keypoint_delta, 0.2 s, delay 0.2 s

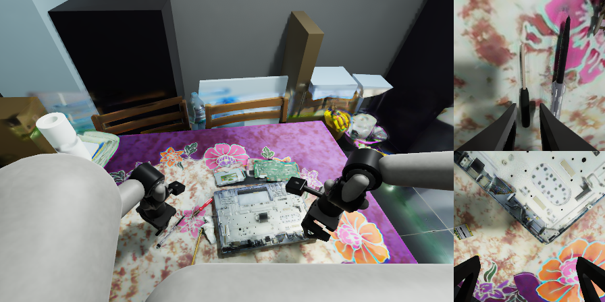R 236 566 283, -8 99 7, 59 0 81, 89. L -203 668 324, 2 100 -1, 84 -2 -54, 21. Base. Camera 695, 0 72 69, 100 0 0

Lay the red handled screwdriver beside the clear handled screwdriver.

R500500500 L498466504504500499497500504 B500500500
